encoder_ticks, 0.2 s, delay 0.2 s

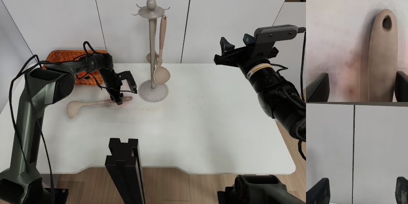R joints 1 55 -34 -26 -19 23, 345 -274 386, 99 13 -1, 13 -99 3, 62. L joints -18 137 -105 -5 57 54, 452 122 16, 3 -12 -99, -94 -33 1, 61. Camera -138 -34 711, 63 -1 -78, -1 -100 0
2062,2675,1657,1751,1831,2304,62,1847,3607,854,1992,2692,2663,61

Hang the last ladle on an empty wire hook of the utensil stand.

2062,2675,1657,1751,1831,2304,62,1835,3576,916,1992,2670,2653,60
